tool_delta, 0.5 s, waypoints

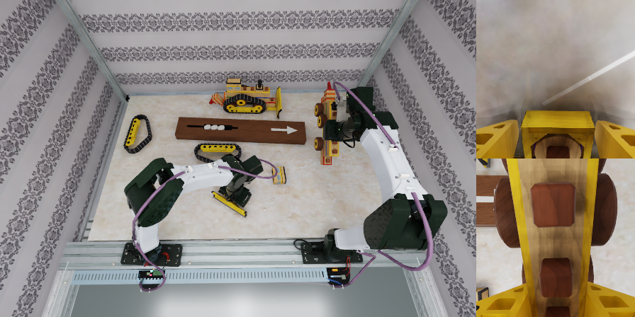R 321 645 464, 3 86 51, 100 -2 -2, 31. L -22 835 302, 1 100 3, 84 1 -55, 54. Camera 848, -1 87 49, 100 1 0

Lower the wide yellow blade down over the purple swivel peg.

R500500500500500500469 L502499441497499502501
